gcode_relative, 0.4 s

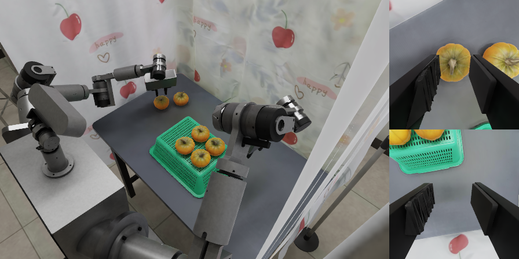R 499 -187 236, 4 21 -98, 99 -15 1, 47. L 538 405 108, 18 32 -93, 88 -48 1, 35. Camera -75 -477 1065, 45 47 -76, 72 -69 0

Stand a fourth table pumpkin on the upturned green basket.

T1 G91 G1 X0.0 Y0.0 Z0.0 A0.0 B0.0 C0.0 S46.2
T2 G91 G1 X0.2 Y-1.3 Z-21.4 A0.0 B0.0 C0.0 S34.3
